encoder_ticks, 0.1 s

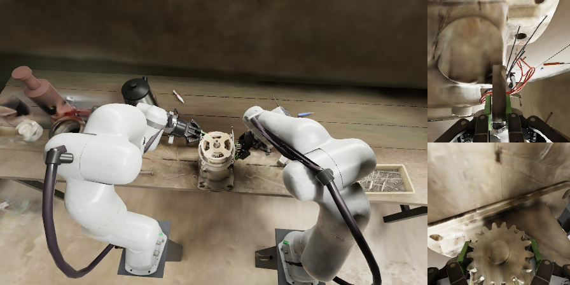R joints 51 20 -28 -131 65 128 70, 427 -47 83, -21 55 -81, -96 3 26, 77. L joints -9 7 3 -138 -74 119 -41, 459 115 175, -2 -84 -55, 100 -1 -2, 19. Camera -85 32 1154, 47 3 -88, 6 -100 0
2629,2274,1727,563,2785,3505,2850,77,1942,2133,2086,479,1207,3399,1578,19

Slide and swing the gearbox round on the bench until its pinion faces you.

2646,2234,1728,522,2780,3493,2915,35,1942,2154,2086,528,1209,3398,1585,0
